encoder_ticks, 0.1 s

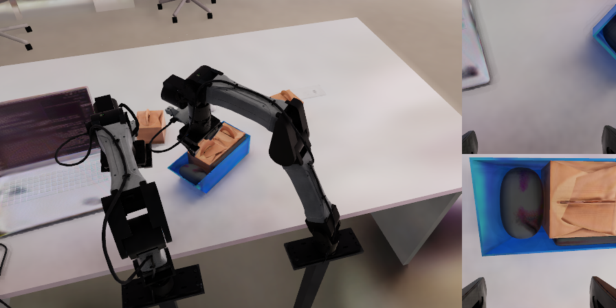R joints 46 119 125 -88 7 8, 307 54 202, 17 1 -98, 60 -79 10, 72. L joints 9 72 71 -69 6 15, 267 252 210, 36 -5 -93, -13 -99 0, 81. Camera -430 149 938, 67 -17 -73, -25 -97 -1
2567,3402,3469,1044,2125,2135,72,2146,2863,2860,1263,2114,2216,81

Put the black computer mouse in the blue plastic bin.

2565,3405,3488,1030,2127,2132,71,2146,2863,2860,1263,2114,2216,81
